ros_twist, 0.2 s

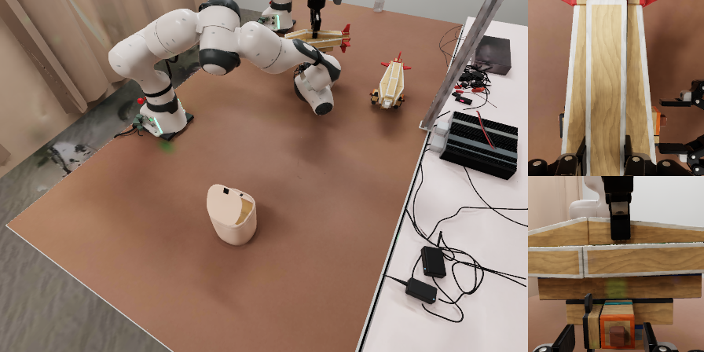R 417 21 129, -52 86 0, 86 52 1, 64. L 388 89 225, 2 1 -100, 52 -85 0, 32. Camera 861 -1146 848, -33 52 -78, 87 50 -3

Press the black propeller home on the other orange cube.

right_twist: {linear: {x: -0.016, y: 0.024, z: -0.002}, angular: {x: 0.00, y: 0.00, z: 0.00}}
right_gripper: {position: 0.065}
left_twist: {linear: {x: 0.000, y: 0.000, z: 0.000}, angular: {x: 0.00, y: 0.00, z: 0.00}}
left_gripper: {position: 0.000}
